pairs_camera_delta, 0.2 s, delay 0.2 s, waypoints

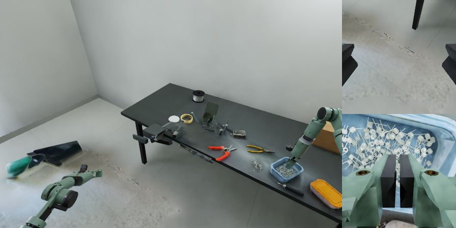R 623 269 855, 0 81 58, 80 -35 49, 3. L -444 325 927, 1 12 99, 100 0 -1, 75. Base. Camera 767, 0 -82 -58

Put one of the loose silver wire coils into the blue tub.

R: position x=-1 y=+11 z=+7 rotation rx=+0.0 ry=+0.2 rz=-0.1 grip=-3 | L: position x=+0 y=+0 z=+0 | base forward=+0 left=+0 turn_left=+0.0
